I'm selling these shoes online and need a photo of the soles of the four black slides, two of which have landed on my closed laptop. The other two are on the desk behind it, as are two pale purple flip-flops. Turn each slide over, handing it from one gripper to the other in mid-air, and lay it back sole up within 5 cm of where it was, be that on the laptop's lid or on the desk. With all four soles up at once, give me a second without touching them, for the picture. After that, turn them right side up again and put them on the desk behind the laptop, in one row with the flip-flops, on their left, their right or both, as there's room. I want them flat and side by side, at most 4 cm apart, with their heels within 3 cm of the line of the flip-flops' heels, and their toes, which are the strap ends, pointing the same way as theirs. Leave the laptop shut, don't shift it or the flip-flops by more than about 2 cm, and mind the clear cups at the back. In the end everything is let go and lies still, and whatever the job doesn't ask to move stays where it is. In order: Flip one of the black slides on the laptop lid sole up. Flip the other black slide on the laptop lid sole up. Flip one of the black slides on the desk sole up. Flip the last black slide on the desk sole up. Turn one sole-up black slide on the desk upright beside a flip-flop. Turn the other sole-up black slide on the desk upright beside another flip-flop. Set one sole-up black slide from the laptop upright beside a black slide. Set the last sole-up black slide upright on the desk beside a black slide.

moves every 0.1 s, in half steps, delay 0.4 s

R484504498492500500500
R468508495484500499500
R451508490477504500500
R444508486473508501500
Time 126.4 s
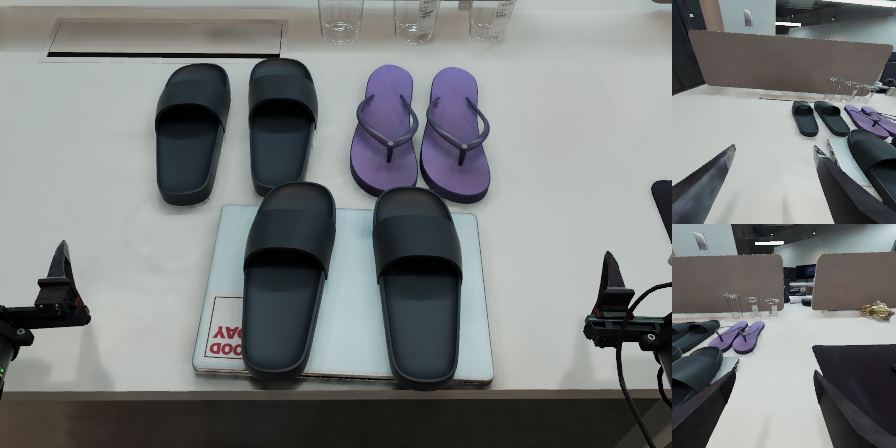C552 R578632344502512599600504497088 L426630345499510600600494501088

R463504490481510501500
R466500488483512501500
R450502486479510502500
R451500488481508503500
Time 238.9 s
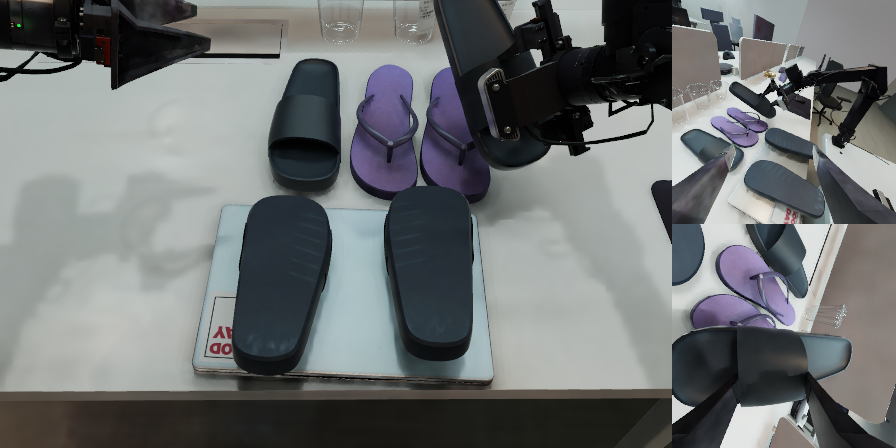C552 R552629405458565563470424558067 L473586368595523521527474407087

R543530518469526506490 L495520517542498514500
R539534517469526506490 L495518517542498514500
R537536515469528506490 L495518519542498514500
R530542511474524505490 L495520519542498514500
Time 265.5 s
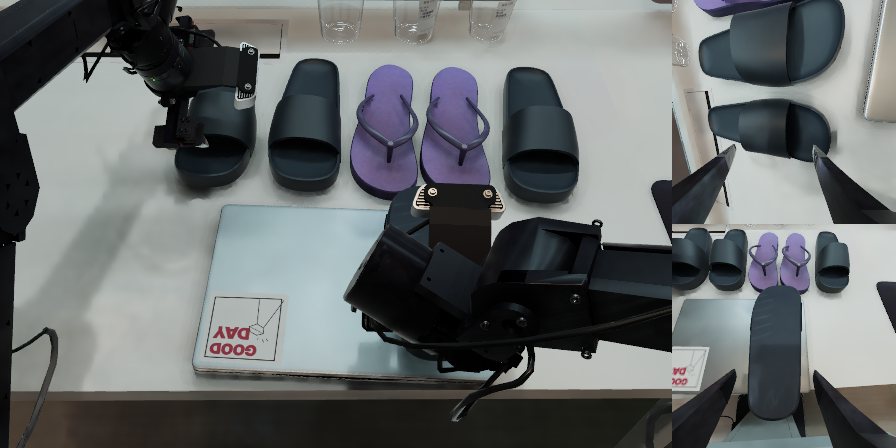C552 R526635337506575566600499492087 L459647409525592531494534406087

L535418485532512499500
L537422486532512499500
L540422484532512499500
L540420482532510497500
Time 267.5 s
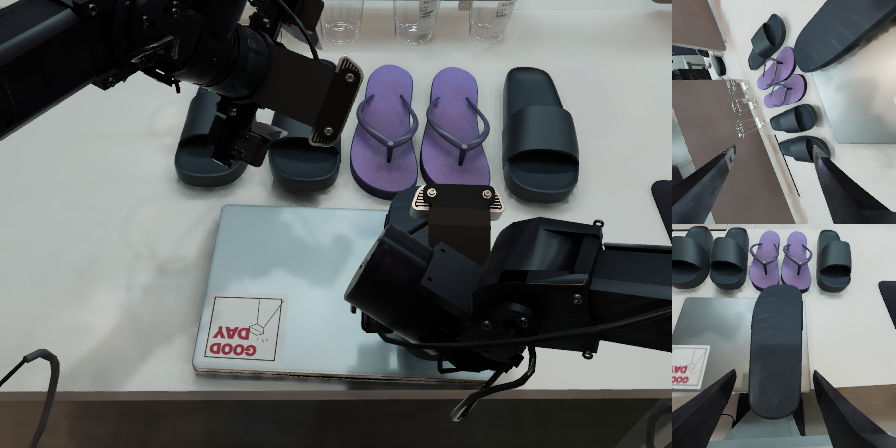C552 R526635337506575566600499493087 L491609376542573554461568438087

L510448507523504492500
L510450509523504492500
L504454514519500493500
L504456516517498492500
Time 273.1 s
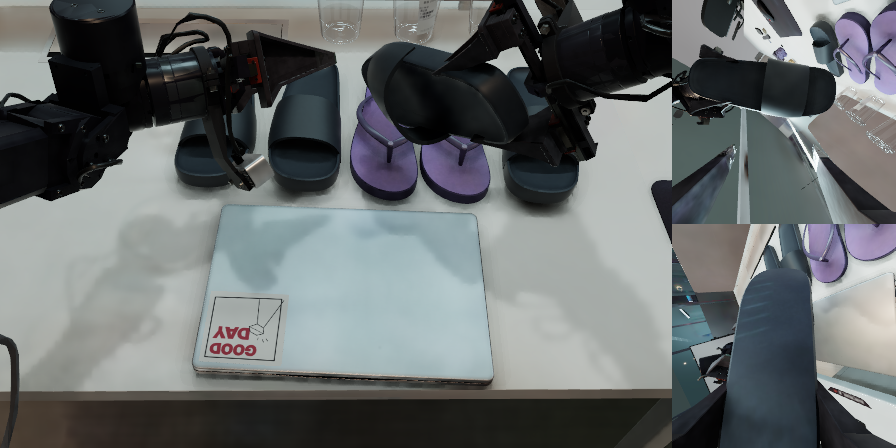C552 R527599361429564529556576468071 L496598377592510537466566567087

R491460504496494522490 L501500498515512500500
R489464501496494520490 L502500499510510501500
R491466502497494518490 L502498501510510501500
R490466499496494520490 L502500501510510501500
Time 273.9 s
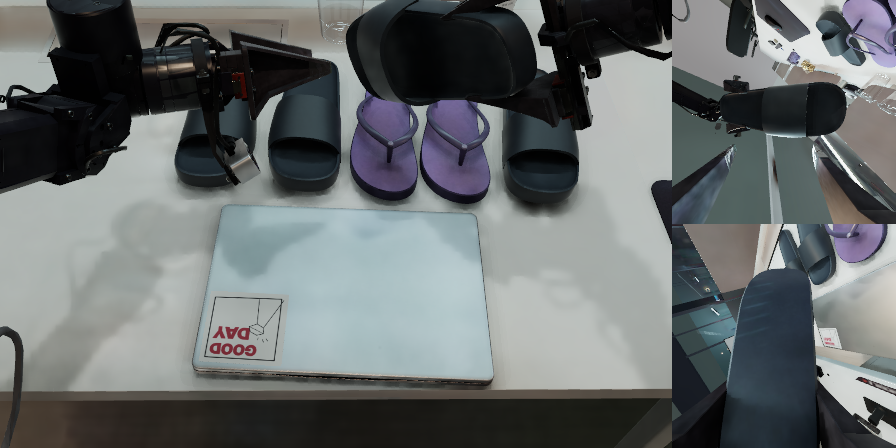C552 R526589366417550523537583458071 L497597376598504522479550584087

R493480496506494508490
R493482494504494507490
R493482494504494507490
R491482493504494507490
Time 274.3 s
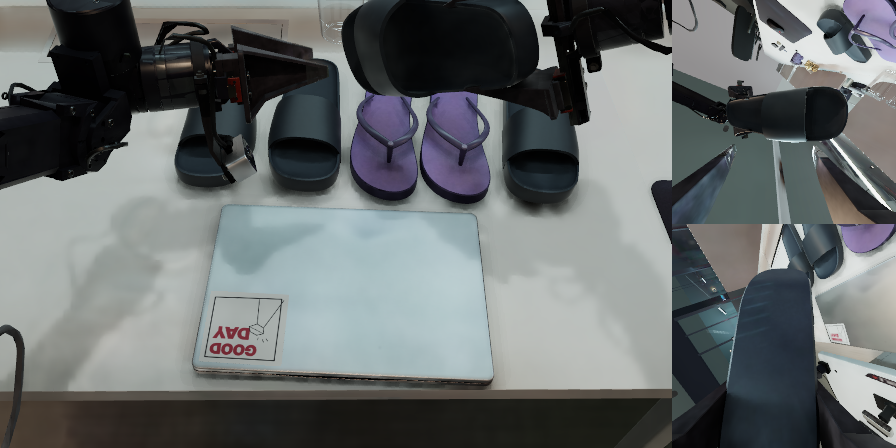C552 R526587367414546522533583455071 L497597376598503518482546587087

R493484496505496505490
R496488499
R498492499
R499494498
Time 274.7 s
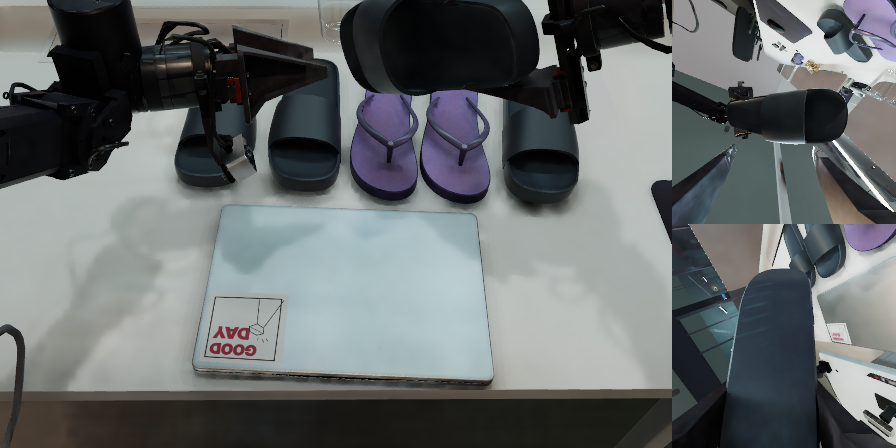C552 R526587366413544522532584456071 L497597376598503518483546587087

hold
hold
hold
hold
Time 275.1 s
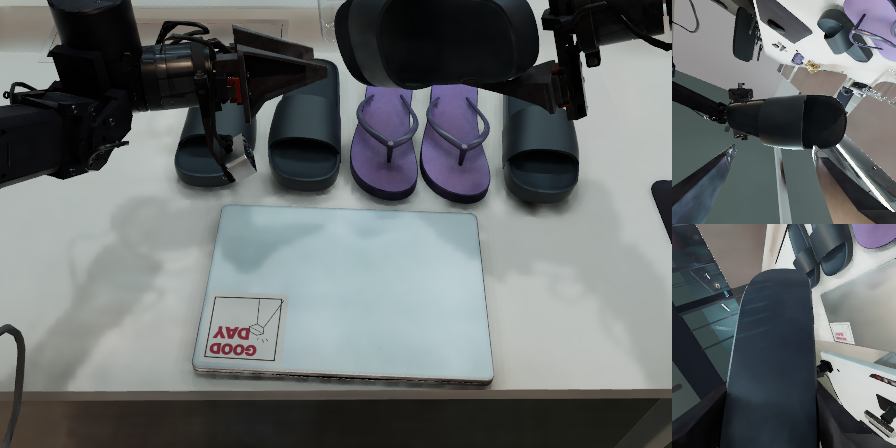C552 R525585366412543522531585457071 L497597376598503517483546587087

hold
L526500511
L544502521
L543504518
L535502514
L532496511
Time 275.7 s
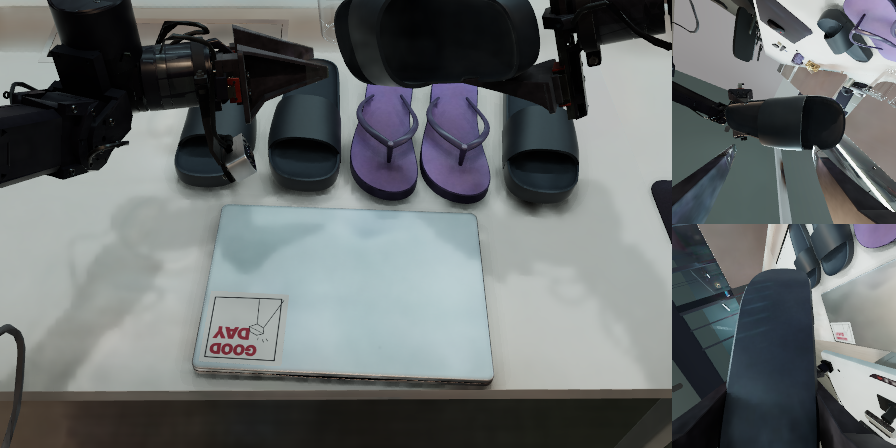C552 R525585366412542522530585457071 L497597377598503517483546587087

L531496509
L525498507
L521500508
L519500507
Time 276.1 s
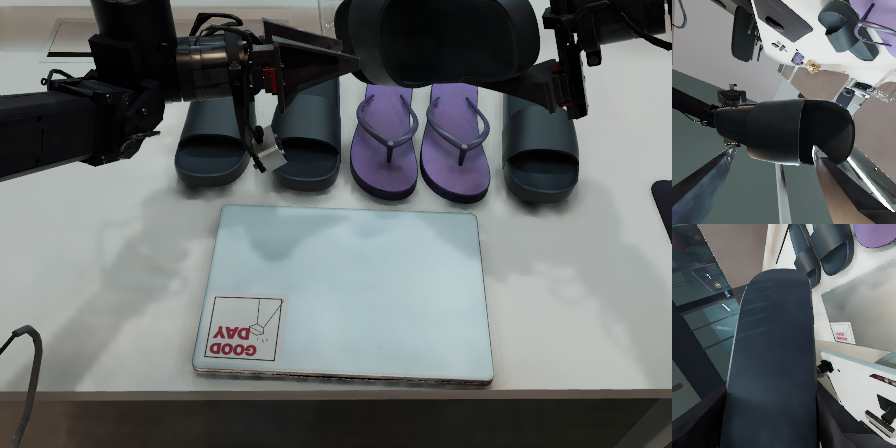C552 R525585366412542522530585457071 L505597380599503517484546588087

L513500504
L516498502
L518498501
R497498497 L518496501
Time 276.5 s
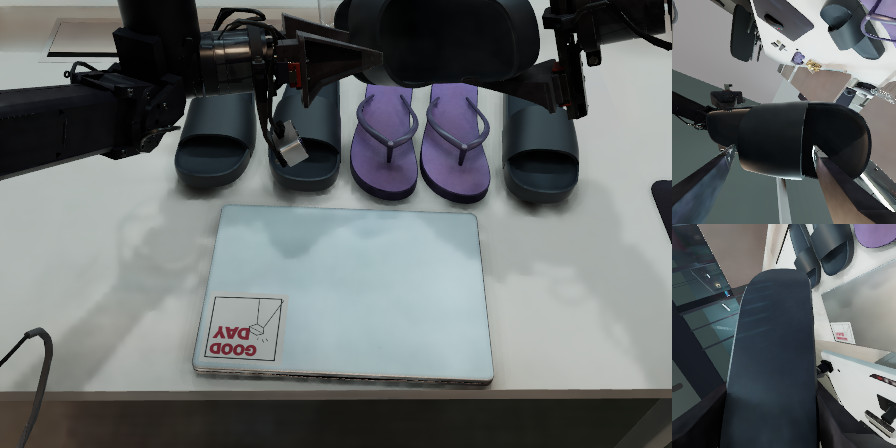C552 R525585366412542522530585457071 L509597381598503517483545587087

R497498495 L513496497502502501460
R497498495 L510496494502502501460
R497498495 L507498496501500498460
R497498495 L504500501500498500460
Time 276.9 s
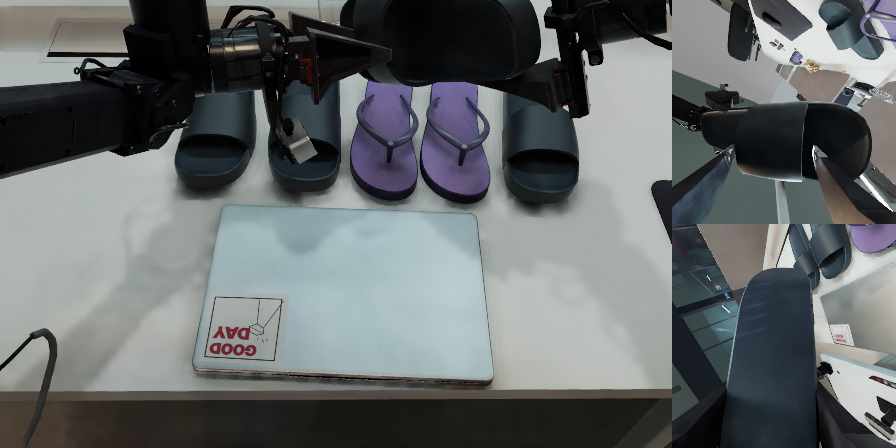C552 R526585367413543523531585457071 L511597382598504518482546587087

R497498495 L504500501500498500460
R497498497 L504500501500498500460
R497498497
R497498497
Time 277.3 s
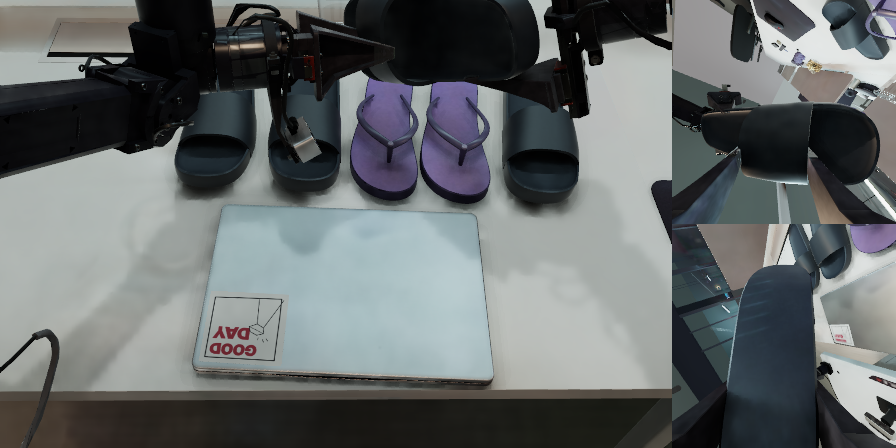C552 R526585367413543523531585457071 L512596382599504516484546587068

R497500497
R497500497
R497498497
R497498497
R497498497
R497498497
R497498497499498502517
R497500497499498502517
R512498501499498502514 L496502501
R542510522500508492500 L483502493
R565512529501510490500 L462508495494498498490
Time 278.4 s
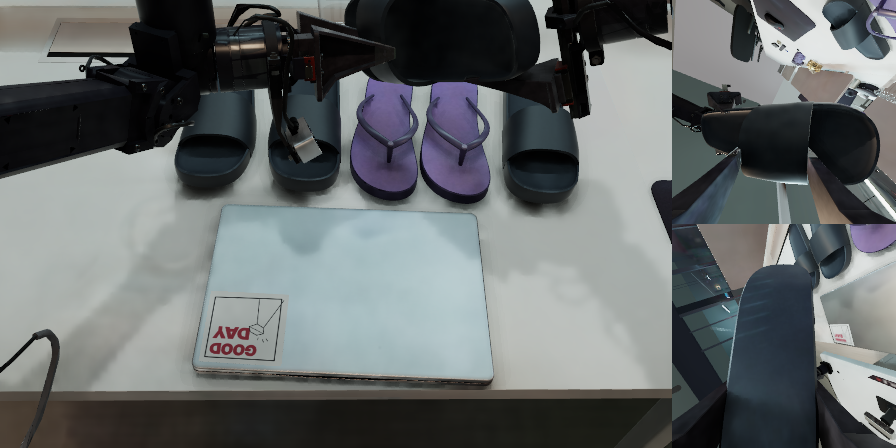C552 R526585367413543523531585457072 L512596382599503516484546587068

R581512531503510490500 L446512493488494499490
R577500528503510488500 L438512499480488498490
R565494520499506489500 L438508507474482497490
R548496514495506488500 L437510516470478496490
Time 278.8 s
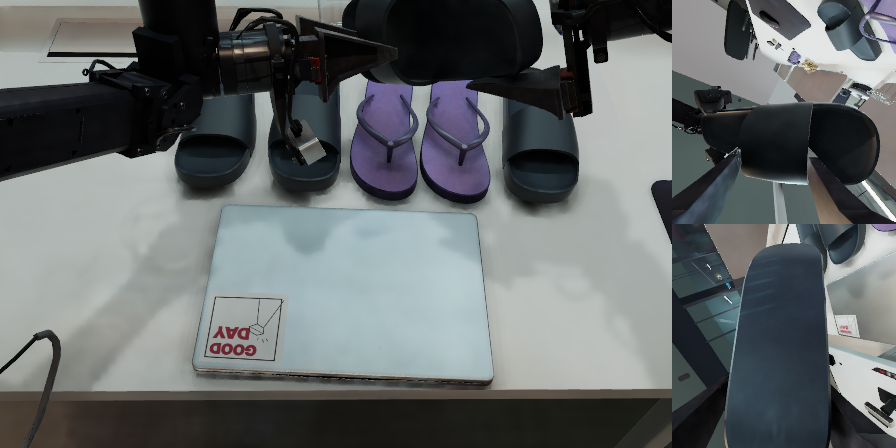C552 R527582365409538517528586458087 L512598383598505521479547586068

R539504509493506488500 L438514520468476495490
R527516508493506488500 L440516522466476497490
R519522507495506488500 L440516522466476497490
R516526509495508488500 L442516523468476495490
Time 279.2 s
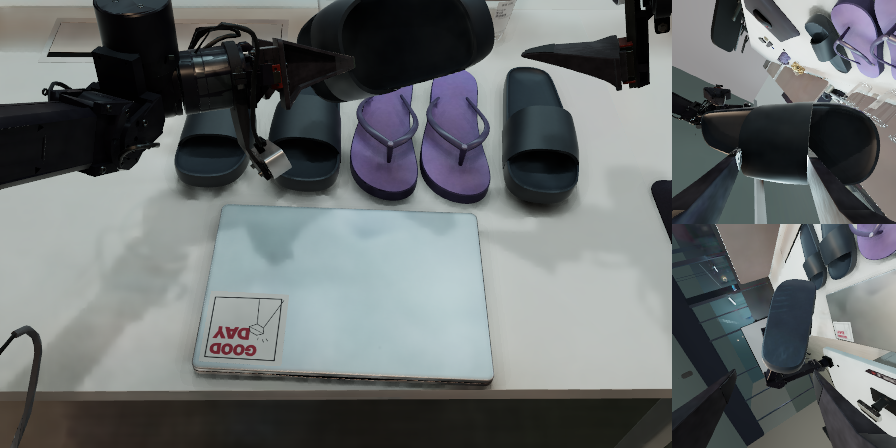C552 R538577369409536520527588461087 L501603384595509531470559575068

R516524509495508488500 L443518523468476495490
R516524509495508488500 L443516523468476495490
R516524509495508488500 L443516523468476495490
R512522508495506488500 L445516526468476495490
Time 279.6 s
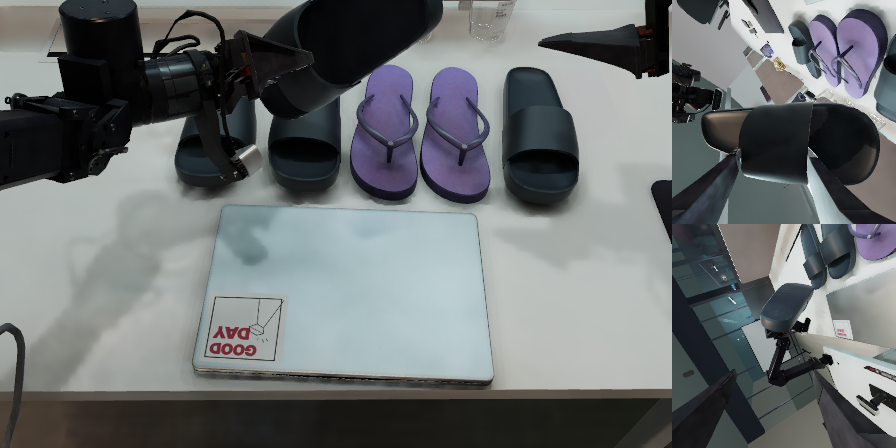C552 R540575369409536519527588461087 L491608389589516543460572557068

R507516504496504491500 L446514528468476495490
R505510504 L446512528468476495490
R503504503 L446518528466476495490
L448522529466476495490
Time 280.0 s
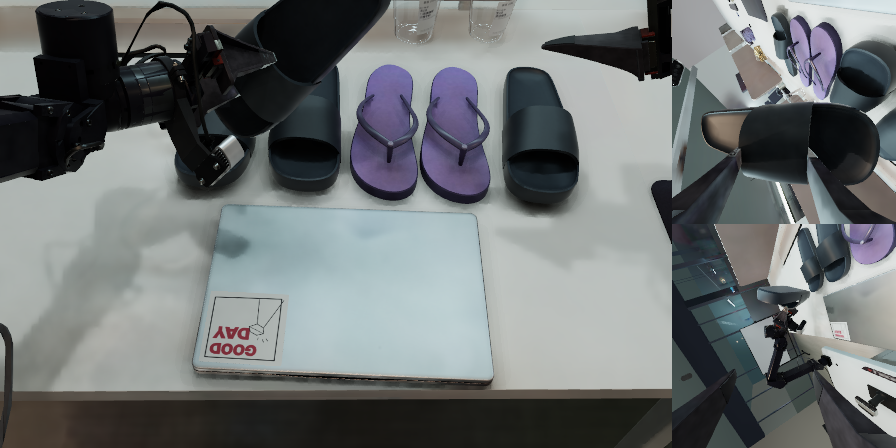C552 R541576369410539520528587459087 L478616394579528555451582528068

L451522528469476493490
L450522530469474493490
L450520530469474493490
L450520530467474493490
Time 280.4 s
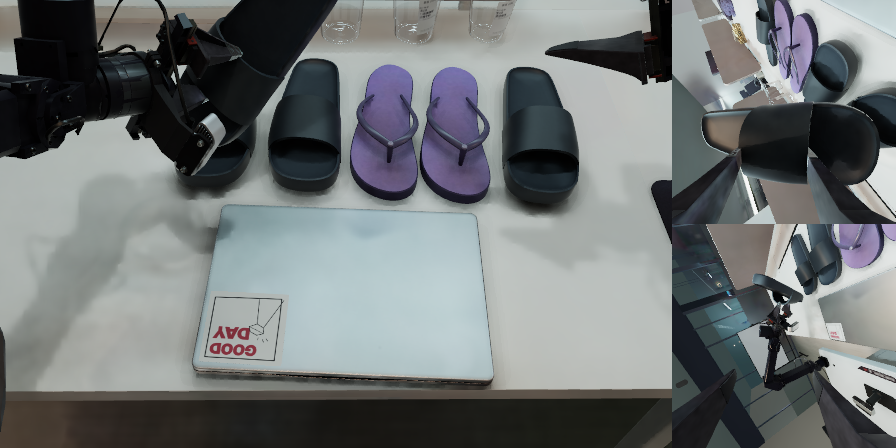C552 R542578370412542521530585458087 L469620399569539561448585505068

L451522528467476493490
L451524528467476493490
L453526528467474493490
L453526528467474493490
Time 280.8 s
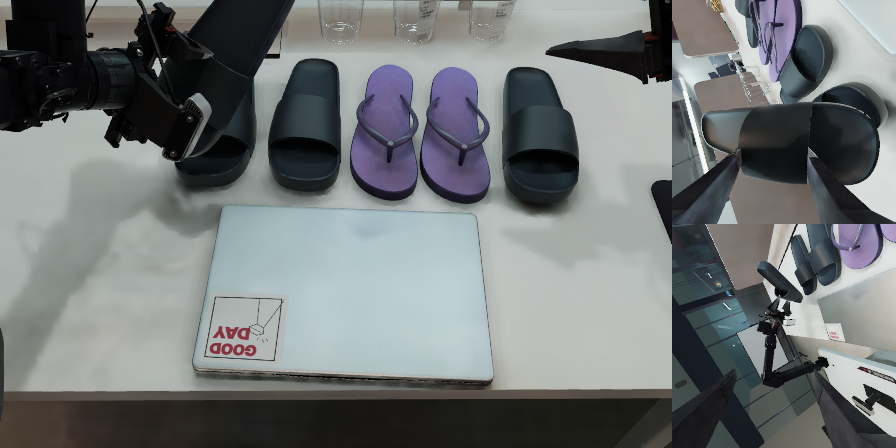C552 R542578370412542521531585458087 L458628405556554563451583474068

L453526528467474493490
L453526526467474493490
L456528525467472493490
L458532523467472491490
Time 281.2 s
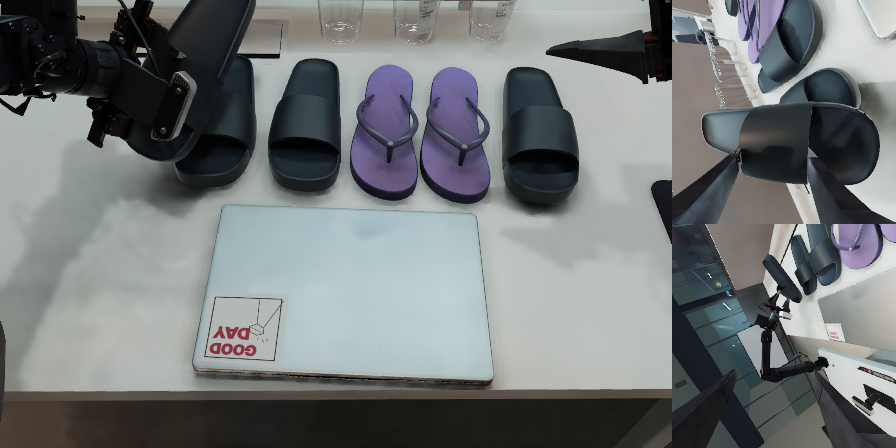C552 R542578370412542521531585458087 L449635410545567559458574448068

L458534523467472491490
L459536522467472493490
L461538520467472493490
L470544512471476492490
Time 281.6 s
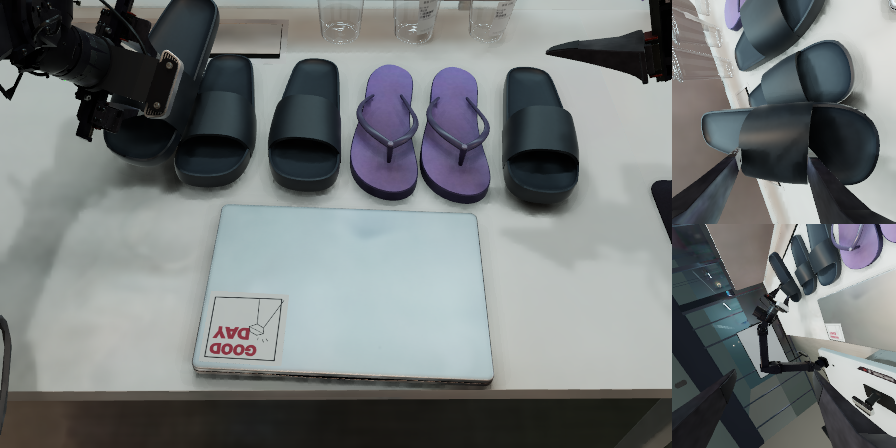C552 R542578370412542521531585458087 L440642416535579551469561427068

L477550508476480491490
L487528503486488492490
L496504499494494492490
L499490498500498494490
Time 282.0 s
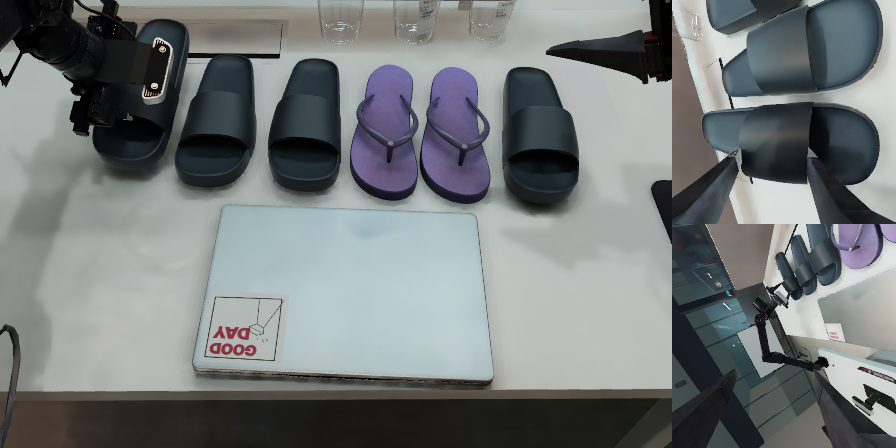C552 R542578370412542521531585458087 L432651421527588540483545412068

L500490500500500494490
L500492500500500494490
L501492498500500494490
L502500499502500494490
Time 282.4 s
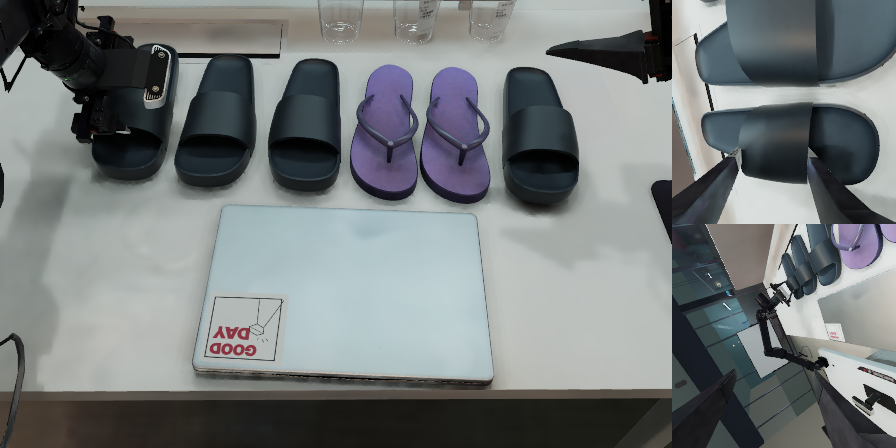C552 R542578370412542521531585458087 L430656421525591534490537408068

L502510501
L502512501
L499512502
L501512502
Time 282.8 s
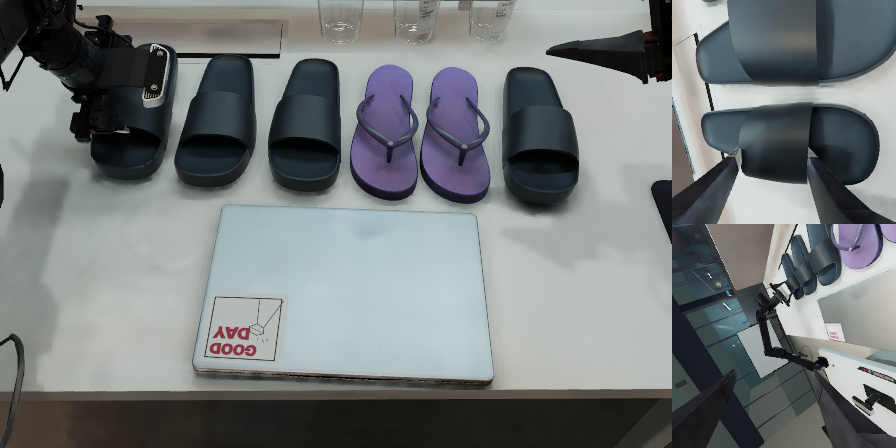C552 R542578370412542521531585458087 L430657421526591533490537408068

L501512502
L501510502500500500520
L499510502500500500520
L500510500499500502517
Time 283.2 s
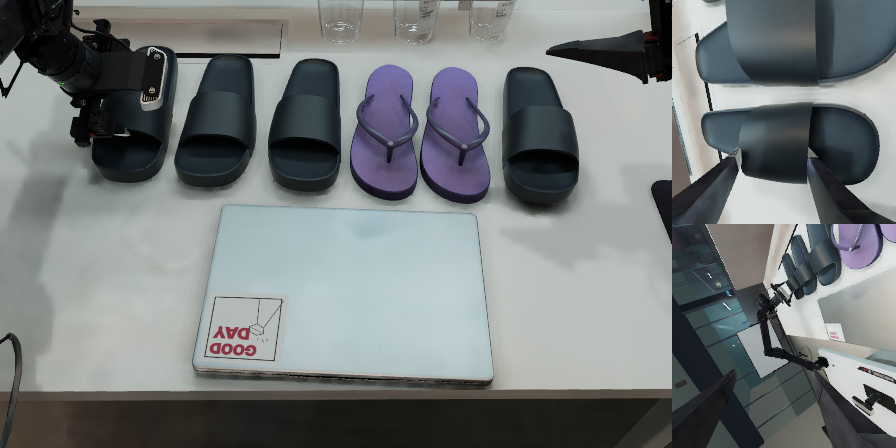C552 R542578370412542521531585458087 L430658421528590534491538408068

L501516490494500500500
L499516487493500502500
L501514490494500500500
L501512490494500500500
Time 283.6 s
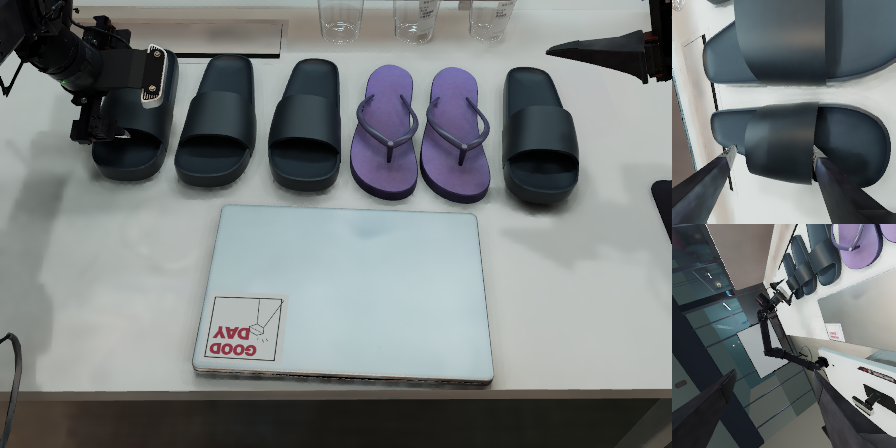C552 R542578370412542521531585458087 L430657423528589537492541409085

L498496485
L495480480
L491456473
L488436470
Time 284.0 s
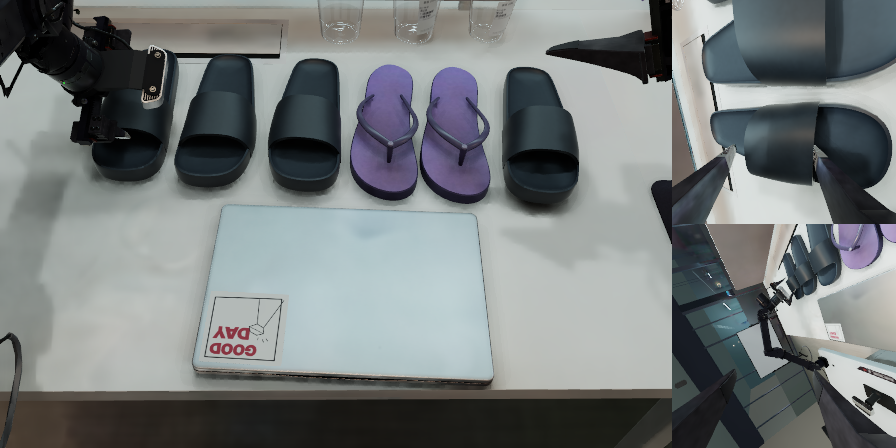C552 R542578370412542521531585458087 L430657423528589537491541409086

L474420480506500502500
L463418490510500501500
L463428492508500500500
L468442495508502500500
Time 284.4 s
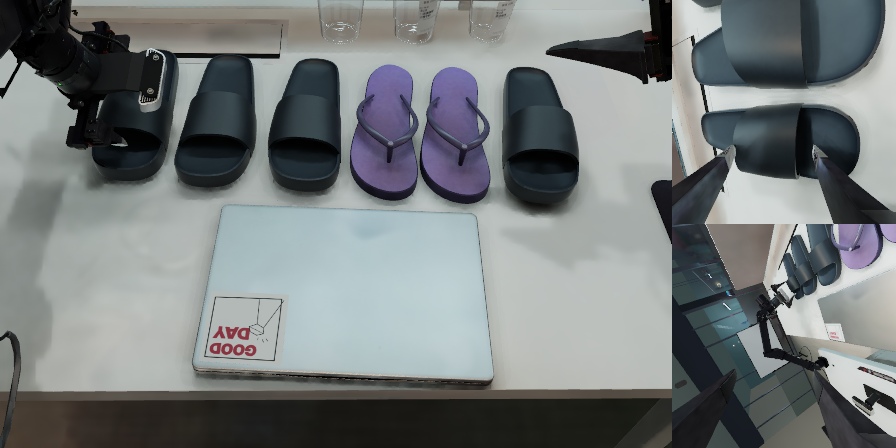C552 R542578370412542521531585458087 L430655417528591531492534406087

L475450499509502498500
L480456505509502498500
L484458506509502498500
L486464506509502498500
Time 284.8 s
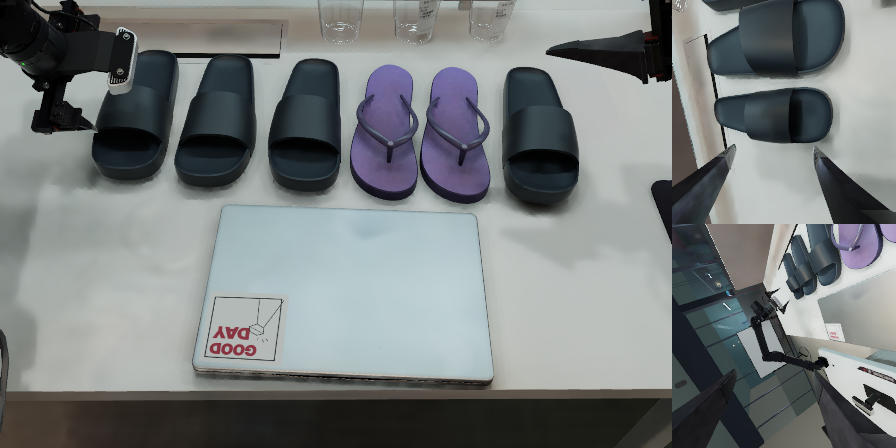C552 R542578370412542521531585458087 L423645413526591531492534406087

L488474505509502498500
L492476508509502498500
L492474508509502498500
L490468507509502496500
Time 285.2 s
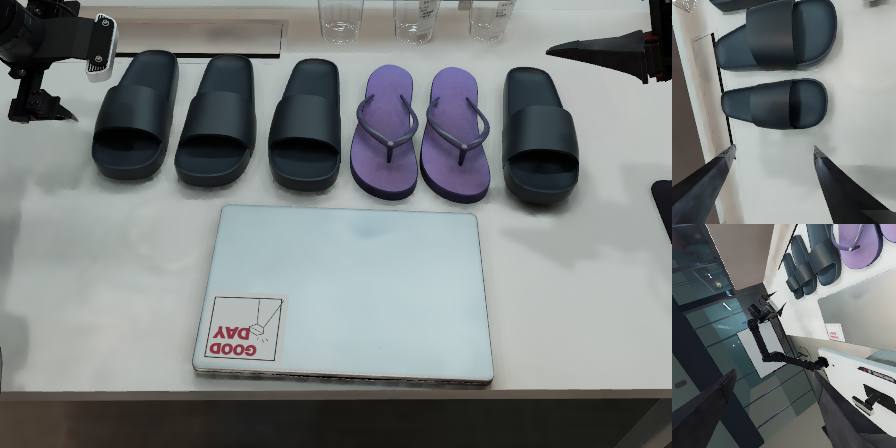C552 R542578370412542521531585458087 L419640412526591531492534406087

L490470507509502496500
L493476509509502498500
L499482510509502498500
L501484513509502498500
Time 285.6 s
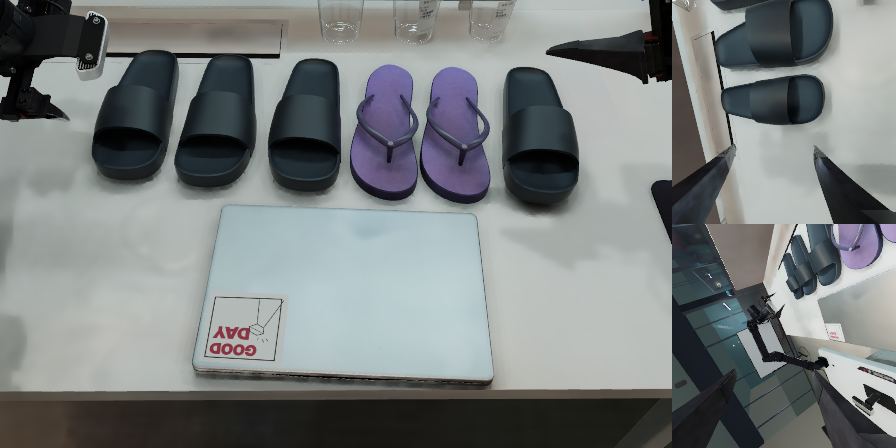C552 R542578370412542521531585458087 L418639411526591531492534406087

L501484513509502498500
L501484513509502498500
L501484513509500498500
L501486511506500500500
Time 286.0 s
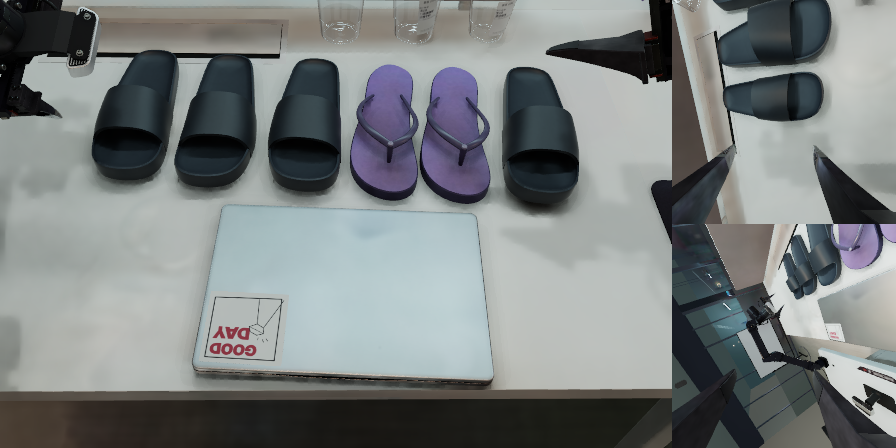C552 R542578370412542521531585458087 L416637410527591531492534406087

L500488506
L501492502
hold
hold
hold
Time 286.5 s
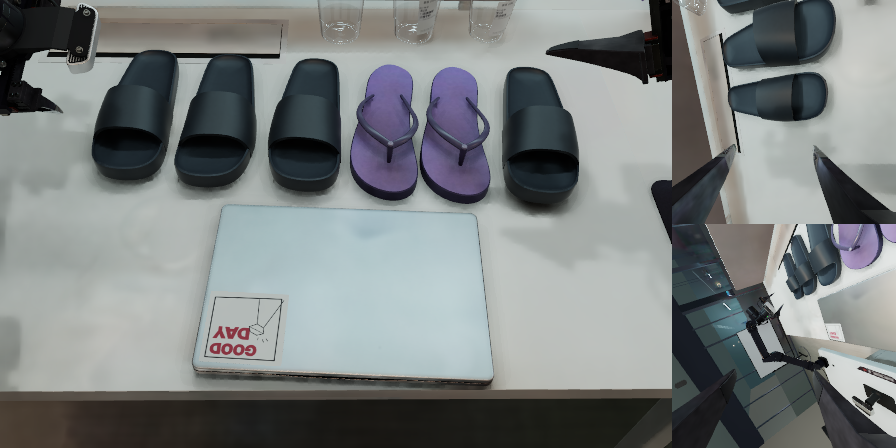C552 R542578370412542521531585458087 L416636412527590534491537408087

hold
hold
hold
hold
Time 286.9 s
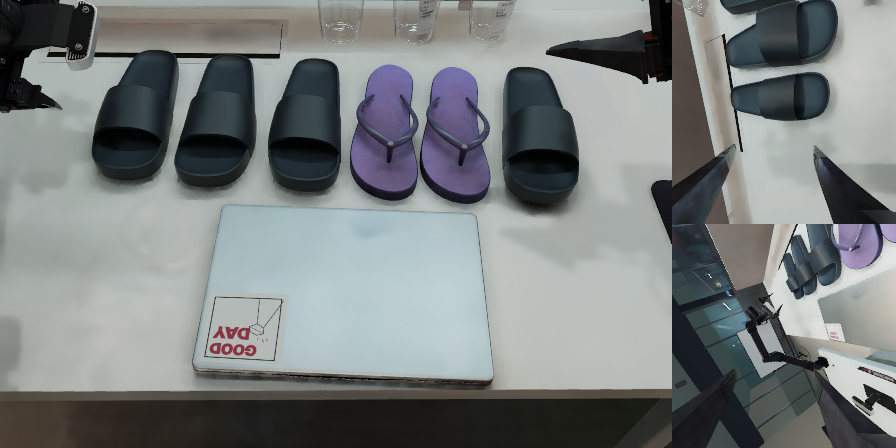C552 R542578370412542521531585458087 L416635412527590534491538408087

hold
hold
hold
hold
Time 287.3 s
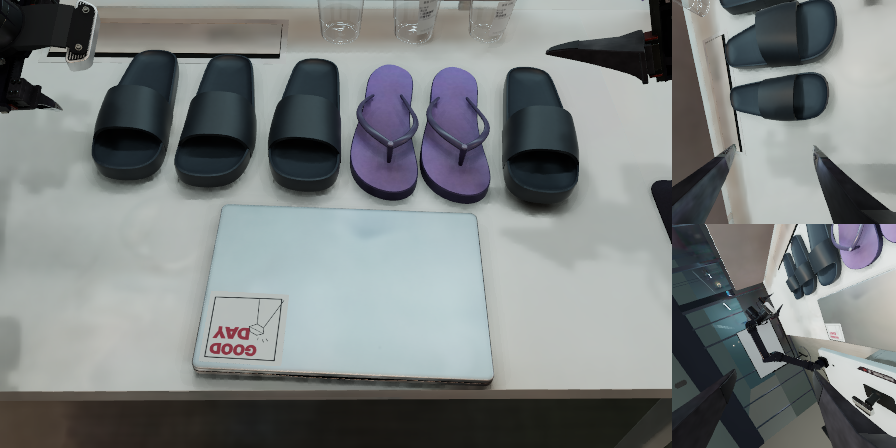C552 R542578370412542521531585458087 L416635412527590534491538408087

hold
hold
hold
hold
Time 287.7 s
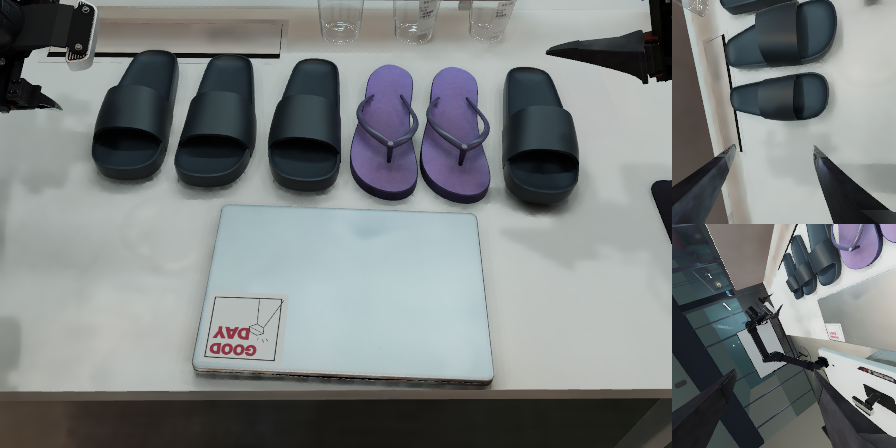C552 R542578370412542521531585458087 L416635412527590534491538408087

done
